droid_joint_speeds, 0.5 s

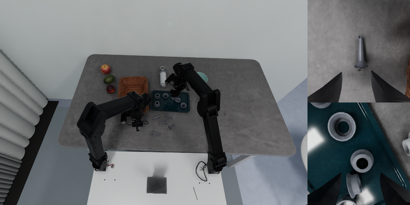R joints 20 137 127 -73 -4 -34, 453 -124 64, 5 11 -99, 82 -57 -2, 48. L joints -39 100 68 -57 -2 -131, 244 117 54, 1 3 -100, 100 6 1, 35. Camera -185 22 953, 54 0 -84, 2 -100 1

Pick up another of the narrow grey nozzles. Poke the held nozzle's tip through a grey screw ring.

[0.02, 0.00, -0.23, 0.27, 0.05, 0.29, 0.45, -0.05, 0.04, -0.27, 0.41, -0.10, -0.11, 0.61]
